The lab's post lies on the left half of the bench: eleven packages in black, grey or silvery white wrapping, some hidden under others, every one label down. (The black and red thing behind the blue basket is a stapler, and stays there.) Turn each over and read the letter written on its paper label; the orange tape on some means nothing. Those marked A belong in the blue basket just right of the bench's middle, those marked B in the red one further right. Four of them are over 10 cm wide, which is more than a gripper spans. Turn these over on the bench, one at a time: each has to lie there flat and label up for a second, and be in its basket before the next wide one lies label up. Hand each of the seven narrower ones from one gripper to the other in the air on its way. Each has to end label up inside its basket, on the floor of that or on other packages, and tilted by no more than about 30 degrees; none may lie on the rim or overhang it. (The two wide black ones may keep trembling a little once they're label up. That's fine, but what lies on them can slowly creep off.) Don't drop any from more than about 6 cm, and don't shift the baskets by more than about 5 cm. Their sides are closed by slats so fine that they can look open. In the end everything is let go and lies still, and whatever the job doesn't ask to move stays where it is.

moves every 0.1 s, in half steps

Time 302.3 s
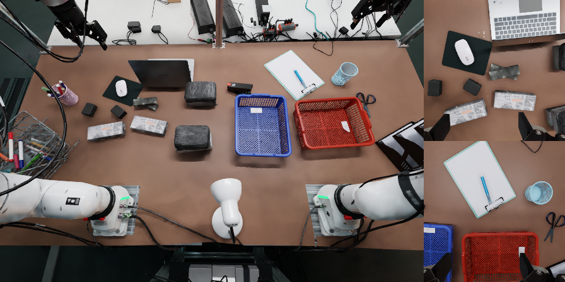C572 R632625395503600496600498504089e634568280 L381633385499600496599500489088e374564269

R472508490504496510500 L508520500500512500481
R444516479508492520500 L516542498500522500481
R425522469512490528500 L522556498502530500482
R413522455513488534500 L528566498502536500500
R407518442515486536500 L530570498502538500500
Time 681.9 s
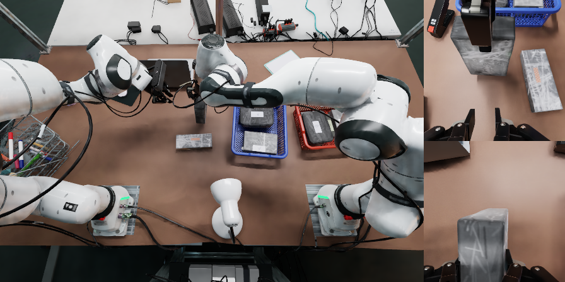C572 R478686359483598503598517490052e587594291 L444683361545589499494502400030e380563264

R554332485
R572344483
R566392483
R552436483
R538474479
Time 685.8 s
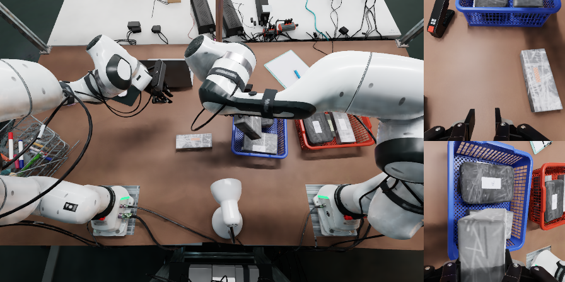C572 R526665327549587490587450497051e593581279 L444683361545589499494502400030e380563264

R592504472513502456490
R595516470513502454490
R584518477513502458490
R570538487513500456490
R560554497513500452490
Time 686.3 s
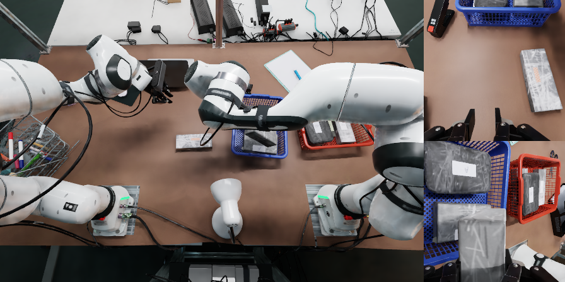C572 R537670320566574489575434499051e591582278 L444683360545589499494502400030e380563264

R548552505513500456490
R540566509513502466490
R532570513514502476490
R526552516516500484490
R528550518518500488490
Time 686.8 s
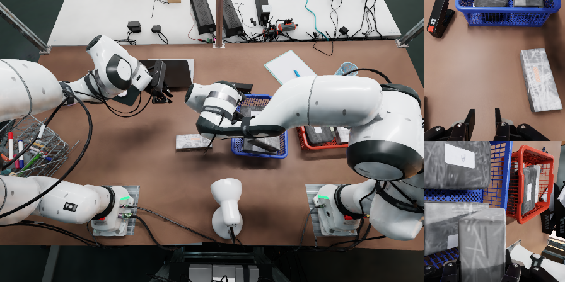C572 R541686318575565487566425500051e584589281 L444683360545589499494502400030e380563264

R532552519518498490490
R532540517518498490490
R532530517518498490490
R530512518516498490490
R526504518516498490490
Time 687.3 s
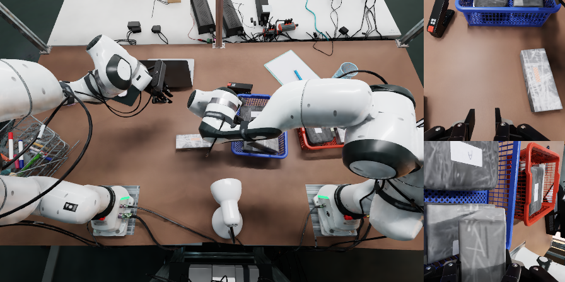C572 R542692318575565488566424499050e583590282 L444683360545589499494502400030e380563264

R532518519516498490539
R538532519516498490539
R538532519516498490539
R538526519516498490530
R522522520516498500517
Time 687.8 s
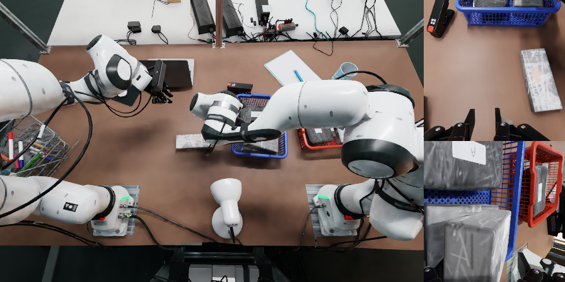C572 R544697318575565488566425499087e583590282 L444683360545589499494502400030e380563264

R506522522518500512500
R508514520518500510500
R512508516516502512500
R514504512516502514500
R516500508514502514500
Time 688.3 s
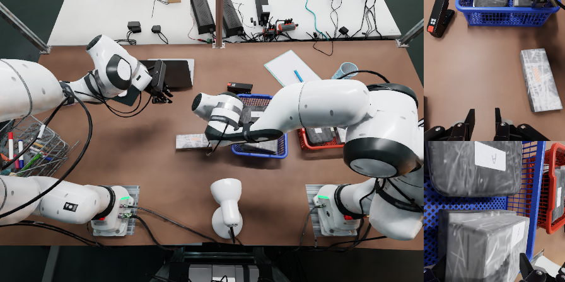C572 R540704320567573491574432498089e584589282 L444683360545589499494502400030e380563264

R518496504514504514500
R520496500512504514500
R520498496512504516500
R522494494510506510500
R524496492508506512500
